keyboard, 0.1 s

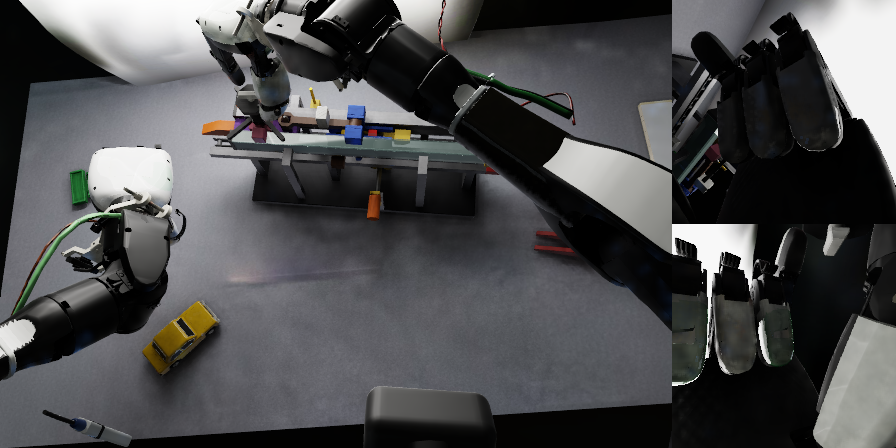R -167 616 359, -57 65 -51, 64 -5 -77, 49, tips 47 111 71, 50 37 77, 23 76 8, 36 74 -7, 49 74 -22. L -315 713 240, 23 96 16, -24 -11 96, 29, tips 27 -107 64, 26 -52 66, 13 -81 2, 28 -79 -10, 44 -78 -23. Camera 852, -10 95 29, 99 11 0

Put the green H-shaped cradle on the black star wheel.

R> r6 w1 z7 L> z6
